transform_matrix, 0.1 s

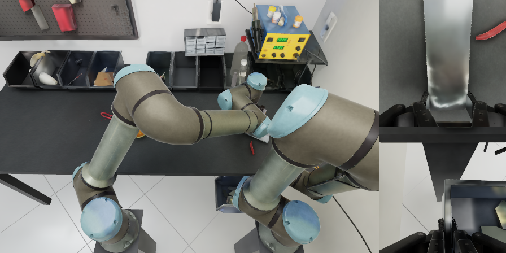R 176 -315 -62, -31 1 -95, 2 100 0, 10. L 488 -203 34, 4 5 -100, -89 45 -2, 55. Camera -149 26 928, 57 1 -82, 1 -100 -1
right matrix: -0.949 0.024 -0.314 0.176 0.021 1.000 0.012 -0.315 0.315 0.005 -0.949 -0.062; gripper: 0.010
left matrix: -0.447 -0.894 0.041 0.488 -0.892 0.449 0.047 -0.203 -0.060 -0.015 -0.998 0.034; gripper: 0.055

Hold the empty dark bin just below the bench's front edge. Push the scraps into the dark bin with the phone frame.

right matrix: -0.949 0.023 -0.315 0.176 0.021 1.000 0.011 -0.315 0.315 0.004 -0.949 -0.062; gripper: 0.000
left matrix: -0.449 -0.893 0.040 0.488 -0.892 0.450 0.047 -0.203 -0.060 -0.015 -0.998 0.022; gripper: 0.015
